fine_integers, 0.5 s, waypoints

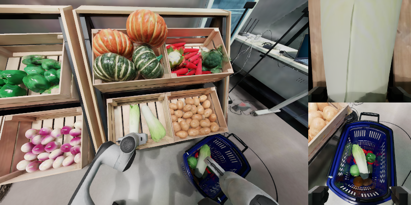R 500 -189 606, 36 -18 -91, -45 -89 0, 78. L 502 338 454, 33 25 -91, 55 -83 -3, 74. Camera 357 120 1160, 58 25 -78, 43 -90 2
49969,-18889,60611,29030,-6962,6165,7800,50167,33838,45351,-28131,-8356,-5940,7374

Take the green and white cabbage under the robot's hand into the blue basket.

49990,-18882,60630,29008,-6969,6147,7800,50177,34091,45353,-28245,-8244,-5939,3238
